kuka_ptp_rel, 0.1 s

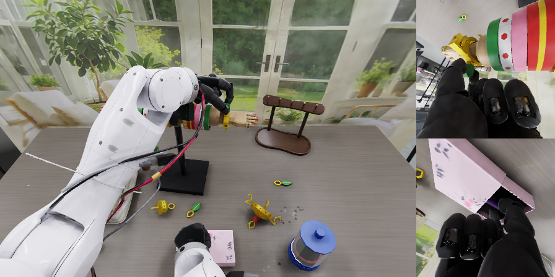R joints -73 -72 16 -98 -93 40 50, 338 35 24, 0 7 -100, -100 -3 -1, 14, tips -12 -141 202, -3 -153 194, -10 -117 108, 4 -115 106, 15 -113 97. L joints 46 -87 -64 -80 56 4 -50, 592 -64 337, -12 -70 -71, 99 -12 -4, 15, tips -8 144 196, -1 154 181, -8 129 111, 4 125 96, 20 119 86. Camera 87 -21 690, 73 2 -68, 2 -100 -1

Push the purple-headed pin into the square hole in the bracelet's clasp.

R: PTP_REL {A1 -0.05, A2 1.34, A3 0.19, A4 -1.21, A5 0.52, A6 -0.22, A7 -0.10}
R: GRIP(18.2)
R: SET_thumb({thumb_x -1.0, thumb_y 0.6, thumb_z 0.3})
L: GRIP(0.0)
